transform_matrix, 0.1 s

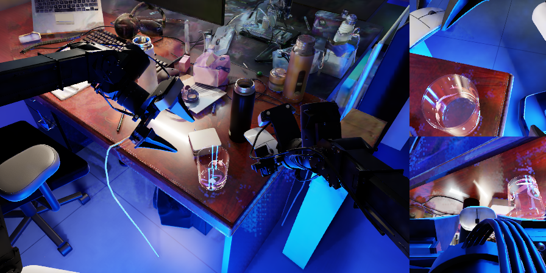R 340 -184 128, 62 37 -69, -55 83 -4, 58. L 319 18 179, -14 -83 -55, -97 21 -7, 87. Camera -133 -106 631, 70 11 -71, 16 -99 0
right matrix: -0.560 -0.551 0.619 0.340 -0.406 0.834 0.375 -0.184 -0.722 -0.041 -0.690 0.128; gripper: 0.058
left matrix: -0.177 -0.974 -0.139 0.319 -0.523 0.213 -0.826 0.018 0.834 -0.074 -0.547 0.179; gripper: 0.087

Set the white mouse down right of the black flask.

right matrix: -0.654 -0.274 0.705 0.371 -0.206 0.962 0.182 -0.193 -0.728 -0.027 -0.685 0.119; gripper: 0.046
left matrix: -0.155 -0.984 -0.092 0.313 -0.540 0.162 -0.826 0.040 0.828 -0.078 -0.556 0.176; gripper: 0.088
